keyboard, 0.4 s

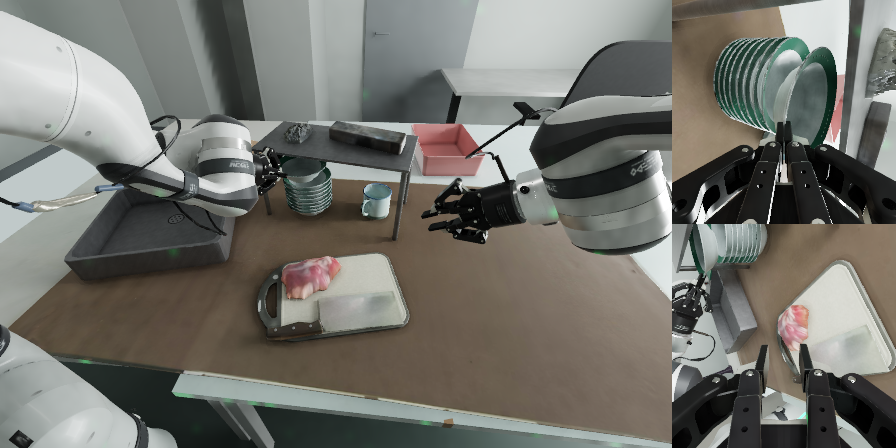R 188 384 456, -67 60 43, 51 80 -33, 30. L -162 421 712, 48 56 68, 31 -83 46, 3. Camera 623, -1 65 76, 100 2 0

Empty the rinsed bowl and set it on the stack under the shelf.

L> d4 f25 w5 q1 x3
